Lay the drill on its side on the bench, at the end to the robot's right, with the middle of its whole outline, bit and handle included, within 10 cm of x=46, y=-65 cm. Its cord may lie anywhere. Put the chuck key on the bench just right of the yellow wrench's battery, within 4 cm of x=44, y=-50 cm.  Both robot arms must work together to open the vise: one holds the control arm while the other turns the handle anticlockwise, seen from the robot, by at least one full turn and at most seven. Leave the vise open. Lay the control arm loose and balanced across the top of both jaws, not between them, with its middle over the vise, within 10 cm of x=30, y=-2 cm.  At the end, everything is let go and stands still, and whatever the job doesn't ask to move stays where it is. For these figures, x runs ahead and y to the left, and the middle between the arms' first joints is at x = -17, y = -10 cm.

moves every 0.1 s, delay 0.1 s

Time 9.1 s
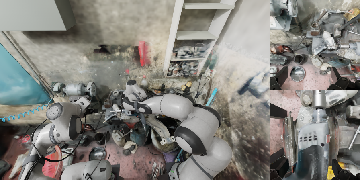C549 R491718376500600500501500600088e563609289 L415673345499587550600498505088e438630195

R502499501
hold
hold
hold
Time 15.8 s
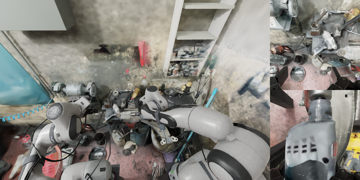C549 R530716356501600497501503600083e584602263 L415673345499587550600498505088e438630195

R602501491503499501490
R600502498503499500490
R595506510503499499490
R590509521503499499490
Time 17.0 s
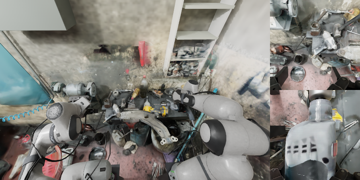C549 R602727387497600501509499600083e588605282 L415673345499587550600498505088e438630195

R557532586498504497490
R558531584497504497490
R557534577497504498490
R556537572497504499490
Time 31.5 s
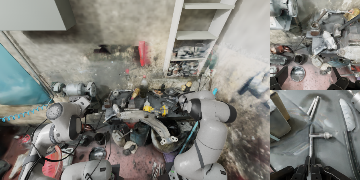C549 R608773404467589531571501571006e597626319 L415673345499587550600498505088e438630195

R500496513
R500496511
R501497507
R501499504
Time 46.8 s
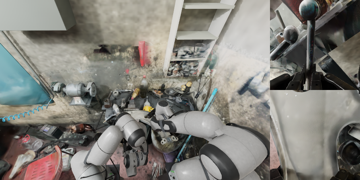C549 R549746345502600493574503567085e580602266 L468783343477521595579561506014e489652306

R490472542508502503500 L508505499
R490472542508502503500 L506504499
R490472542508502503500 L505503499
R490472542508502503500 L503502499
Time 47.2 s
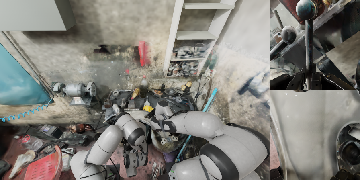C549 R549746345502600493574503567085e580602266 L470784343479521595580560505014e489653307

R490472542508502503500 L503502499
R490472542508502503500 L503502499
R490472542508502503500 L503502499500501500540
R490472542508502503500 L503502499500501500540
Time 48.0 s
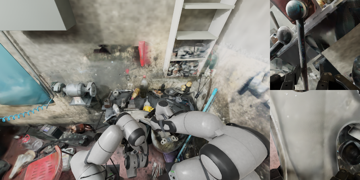C549 R549746345502600493574503567085e580602266 L473786341481523596577564500046e490655307

R490472542508502503500 L492487484494508548519
R490472542508502503500 L491485486494510555510
R490472542508502503500 L491485491493511560500
R490472542508502503500 L490486496493512561500
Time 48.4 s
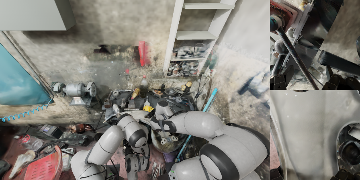C549 R549746345502600493574503567085e580602266 L474786336482524595542589486070e491655305

R490472542508502503500 L489487499492512562500
R490472542508502503500 L488488502492511563500
R490472542508502503500 L486488504492511563500
R490472542508502503500 L486488504492510563500
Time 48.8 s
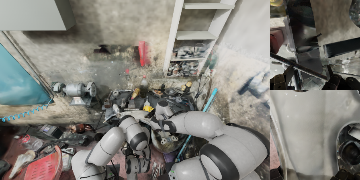C549 R549746345502600493574503567085e580602266 L475785335483523596490596475070e494655303

R490472542508502503500 L487488504492510563500
R490472542508502503500 L488488503491510563500
R490472542508502503500 L489488504491510563500
R490472542508502503500 L490488504491510563500e505482477
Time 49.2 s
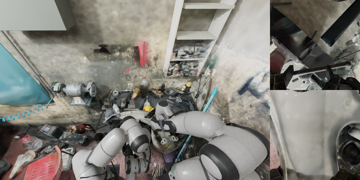C549 R549746345502600493574503567085e580602266 L474786335483522596428564472070e495656300

R490472542508502503500 L490487505491510563500e505482477
R490472542508502503500 L491486505491510563500
R490472542508502503500 L492486504491510563500
R490472542508502503500 L491486504491510563500
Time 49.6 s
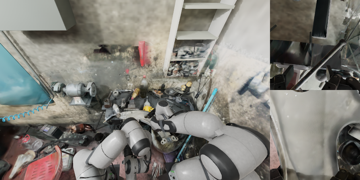C549 R549746345502600493574503567085e580602266 L474786335483522596402507481070e497655297

R490472542508502503500 L490486504491510563500
R490472542508502503500 L490486505491510562500
R490472542508502503500 L490485504492509562500
R490472542508502503500 L490485504492509563500
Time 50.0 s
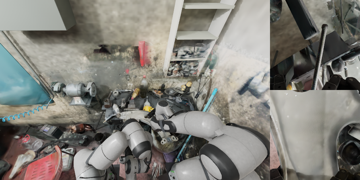C549 R549746345502600493574503567085e580602266 L474786335483522596415448497070e499654294

R490472542508502503500 L490485504491509563500
R490472542508502503500 L491486504491510563500
R490472542508502503500 L491486504491509562500
R490472542508502503500 L490486504491509562500
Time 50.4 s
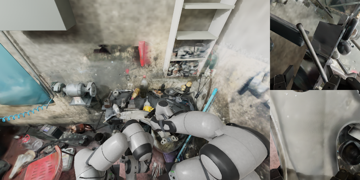C549 R549746345502600493574503567085e580602266 L474786335483522596461409514070e499654292

R490472542508502503500 L490486504491509562500
R490472542508502503500 L491486504491509562500
R490472542508502503500 L491485504491509562500
R490472542508502503500 L491485503491509561500
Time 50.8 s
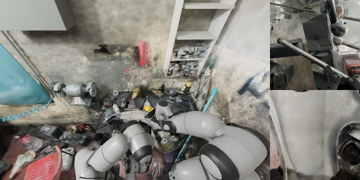C549 R549746345502600493574503567085e580602266 L473786335482522596523406526070e500653290

R490472542508502503500 L491486503491509561500
R490472542508502503500 L491486503491509561500
R490472542508502503500 L490487508492509558500
R490472542508502503500 L490488513492508555500
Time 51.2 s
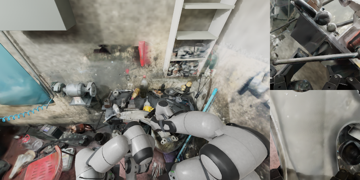C549 R549746345502600493574503567085e580602266 L473786335482522596575440527070e501653288

R490472542508502503500 L489490520494505546500
R490472542508502503500 L489492525495504538500e499490493
R490472542508502503500 L491493524496502524500e499491493
R490472542508502503500 L492494520498500514500
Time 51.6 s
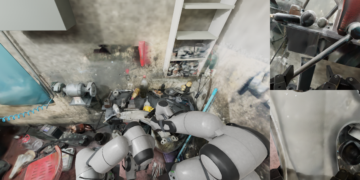C549 R549746345502600493574503567085e580602266 L471785340481521596595481523070e501653288

R490472542508502503500 L494493513499499507500
R490472542508502503500 L496493507499499504500
R490472542508502503500 L496493504499499503500
R490472542508502503500 L496493503
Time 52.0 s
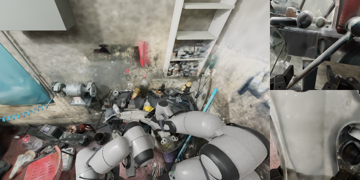C549 R549746345502600493574503567085e580602266 L471786343480520596597488523070e501653288

R490472542508502503500 L495492504
R490472542508502503500 L495492504
R490472542508502503500 L495492503
R490472542508502503500 L497492502
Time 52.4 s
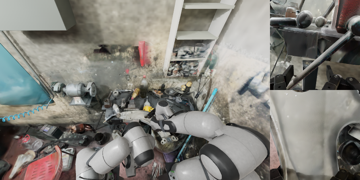C549 R549746345502600493574503567085e580602266 L470786344480521596597490523070e501653287

R490472542508502503500 L498493500
R490472542508502503500 L498494498
R490472542508502503500 L497496498
R490472542508502503500 L497498498
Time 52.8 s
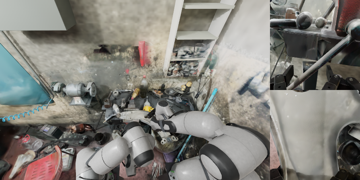C549 R549746345502600493574503567085e580602266 L470784344479521596597490523070e501651286

R490472542508502503500 L498499499
R490472542508502503500
R490472542508502503500
R490472542508502503500
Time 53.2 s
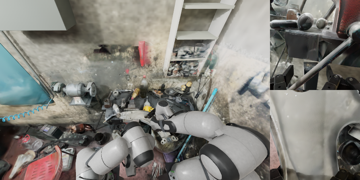C549 R549746345502600493574503567085e580602266 L469783344479521595597490524070e501650286

R490472542508502503500
R490472542508502503500 L503503500500500500460
R490472542508502503500 L505505499500501500460
R490472542508502503500 L512508499499502499460
R490472542508502503500 L518512498498503499460
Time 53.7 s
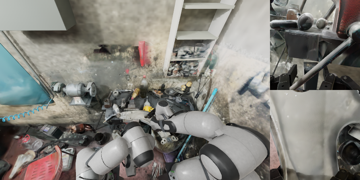C549 R549746345502600493574503567085e580602266 L470783344479521595597490524052e501650286

R490472542508502503500 L529516498497505499460
R490472542508502503500 L539518498497507499462e508510488
R490472542508502503500 L550515497498510498467e509509484
R490472542508502503500 L557512497499512497471
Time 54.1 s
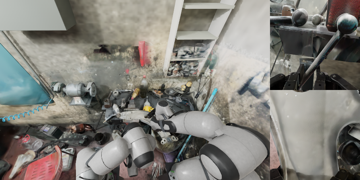C549 R549746345502600493574503567085e580602266 L476786343481524595597491521027e501650285

R490472542508502503500 L560502497502510484475
R490472542508502503500 L561495497504507471479
R490472542508502503500 L556480498507503455483
R490472542508502503500 L551467500508501445485
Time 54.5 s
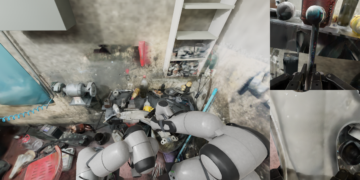C549 R549746345502600493574503567085e580602266 L491787343490524596596477516015e503650280

R490472542508502503500 L541454501510499439485
R490472542508502503500 L531445502511497437486e488472490
R490472542508502503500 L516441503511495435490
R490472542508502503500 L503440503510494435490
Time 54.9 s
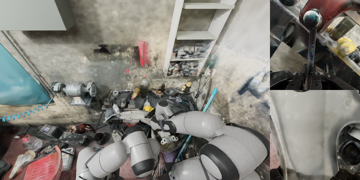C549 R549746345502600493574503567085e580602266 L503778343499518598569429514014e501645278

R490472542508502503500 L492443504509494434490
R490472542508502503500 L485448504508493434490
R490472542508502503500 L481453503507493433490
R490472542508502503500 L479458503506493433490
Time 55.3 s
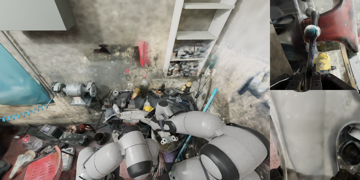C549 R549746345502600493574503567085e580602266 L505765344502509600522403509014e498638276

R490472542508502503500 L477463502505494433490
R490472542508502503500 L475467502505494433490
R490472542508502503500 L473470502504495433490
R490472542508502503500 L472472501505496433490
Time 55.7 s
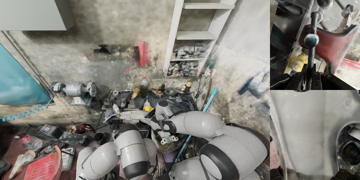C549 R549746345502600493574503567085e580602266 L500754344499501600459409500014e494633275

R490472542508502503500 L471474501505496433490
R490472542508502503500 L470475500506496433490
R490472542508502503500 L467479500507496434490
R490472542508502503500 L464482500507496435490
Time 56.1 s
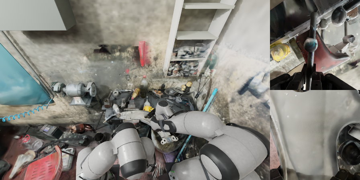C549 R549746345502600493574503567085e580602266 L491747344492497600409459492014e491630275

R490472542508502503500 L462489500508496436490
R490472542508502503500 L459494500508496436490
R490472542508502503500 L459501500508495437490
R490472542508502503500 L459508500508495438490
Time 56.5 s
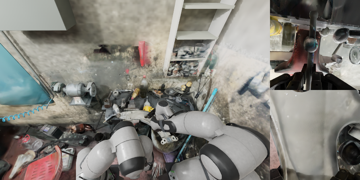C549 R549746345502600493574503567085e580602266 L482746344486497599403522487014e490629277

R490472542508502503500 L461517500507495438490
R490472542508502503500 L464525500506495438490
R490472542508502503500 L466531500506494438490
R490472542508502503500 L469536500506493438490
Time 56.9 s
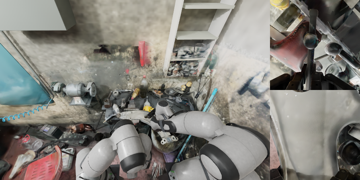C549 R549746345502600493574503567085e580602266 L473750343480500598435575487014e490631280

R490472542508502503500 L472542499505493438490
R490472542508502503500 L476548499505493438490
R490472542508502503500 L484554498504493438490
R490472542508502503500 L490559498504493438490
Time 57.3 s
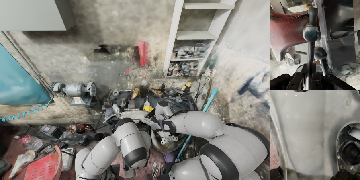C549 R549746345502600493574503567085e580602266 L466757343476505597483598491014e492635285

R490472542508502503500 L500563498503493437490
R490472542508502503500 L508565497503493437490
R490472542508502503500 L515559497502494444490
R490472542508502503500 L519552497501495452490
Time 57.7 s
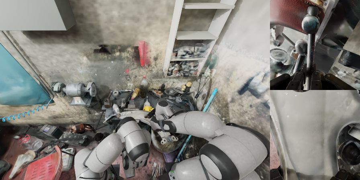C549 R549746345502600493574503567085e580602266 L465772342475515596548588499014e495643291

R490472542508502503500 L519541498501497464490
R490472542508502503500 L518532498500498472490e500523522
R490472542508502503500 L515524499500499481490e498517519
R490472542508502503500 L512518499499500488490
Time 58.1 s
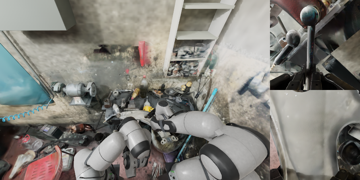C549 R549746345502600493574503567085e580602266 L468780342477520595574567504014e496649294

R490472542508502503500 L510514500500501492490
R490472542508502503500 L510511500500502494490
R490472542508502503500 L509511500501502495490
R490472542508502503500 L509511500501502495490
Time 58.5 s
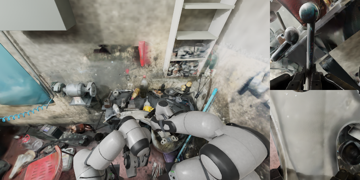C549 R549746345502600493574503567085e580602266 L469782342476521595577563505014e495649296

R490472542508502503500 L508510500500502496490
R490472542508503503500 L506509500500502498490
R490472542508503503500 L503507500
R490472542508503503500 L502506500
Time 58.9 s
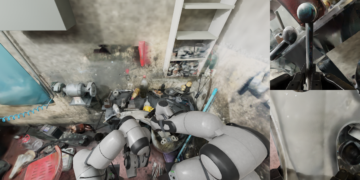C549 R549746345502600493574503568085e580602266 L470783342478521595580560505014e495651297

R490472541508503503500 L501506500
R490472541508503503500 L501505500
R490472541508503503500 L501505500
R489472541508503503500 L501505500499501500528
R489472541508503503500 L501505500499501500528
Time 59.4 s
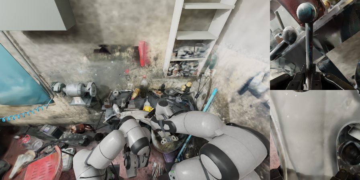C549 R549746345502600493573503568085e580602266 L470783342478521595580560505014e495651298

R489472541508503503500 L503503490499501501528
R489472541508503503500 L501498480499500501519
R489472541508503503500 L501492468500499501510e502499496
R489472541508503503500 L500484460e503496492
